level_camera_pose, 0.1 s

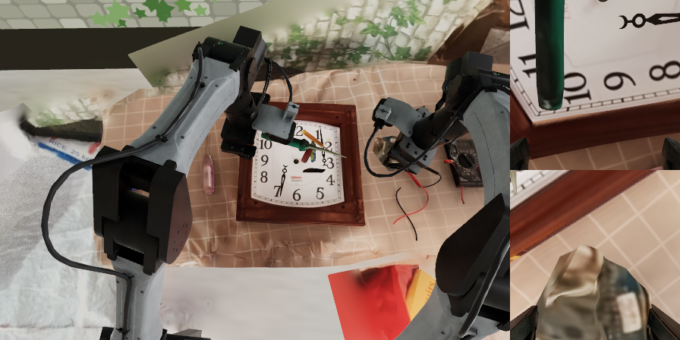R 293 610 303, -19 97 14, 54 -2 84, 67. L -5 613 336, 20 98 2, -25 7 -97, 86. Camera 702, 0 92 39, 100 0 0
R573652326481597514554498584067 L499653334520598502475507403086

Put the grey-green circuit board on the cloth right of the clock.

R573660327470594513540500592026 L507653334523597500473506404087
